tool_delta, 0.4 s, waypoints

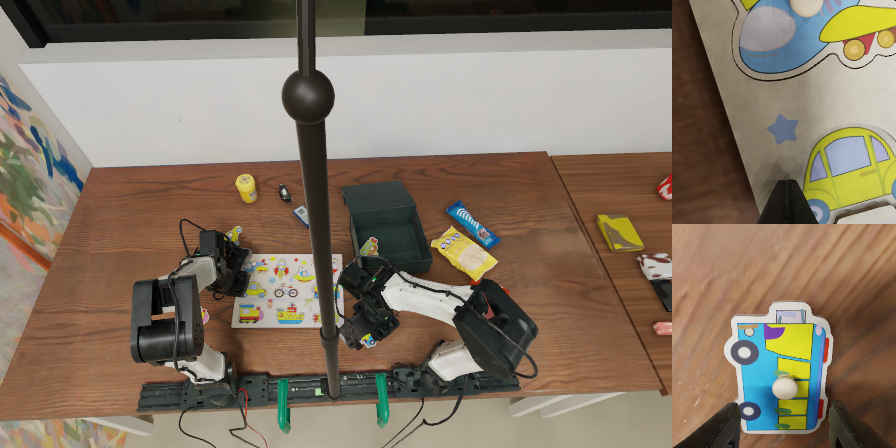R 96 959 337, 0 100 0, -61 0 80, 39. L -262 977 460, 15 95 26, 96 -8 -27, 0. Camera 997, 0 82 57, 100 0 0

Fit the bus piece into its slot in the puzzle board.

R497501510499500506501 L490502504499496499500
